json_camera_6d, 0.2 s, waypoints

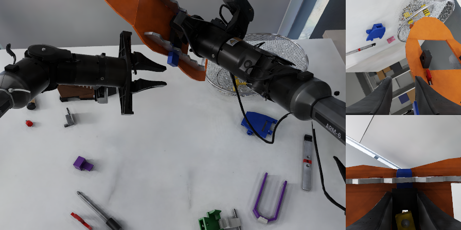R 16 -180 574, -62 -53 58, 57 21 79, 28. L -30 -81 594, 88 2 48, -3 -99 11, 28. Camera 643, 0 -56 -83
{"right": {"position": [0.016, -0.180, 0.574], "rotation": [0.543, -0.822, -0.172, 0.570, 0.210, 0.795], "gripper": 0.028}, "left": {"position": [-0.030, -0.081, 0.594], "rotation": [-0.477, 0.115, 0.872, -0.034, -0.993, 0.112], "gripper": 0.028}}

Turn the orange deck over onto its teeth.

{"right": {"position": [0.014, -0.156, 0.548], "rotation": [0.460, -0.885, -0.075, 0.342, 0.099, 0.935], "gripper": 0.000}, "left": {"position": [-0.028, -0.085, 0.595], "rotation": [-0.469, 0.124, 0.875, -0.046, -0.992, 0.115], "gripper": 0.028}}
